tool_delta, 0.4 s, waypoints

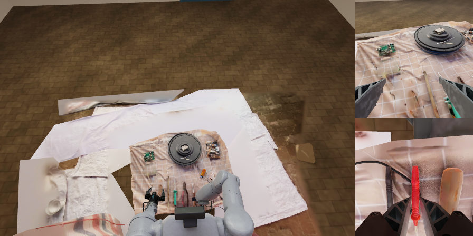R 169 1562 117, 0 100 2, -100 0 -4, 12. L -164 1382 172, 9 62 78, 99 0 -11, 83. Camera 1578, -1 87 49, 100 1 0

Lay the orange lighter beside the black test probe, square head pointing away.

R500502500500500501509
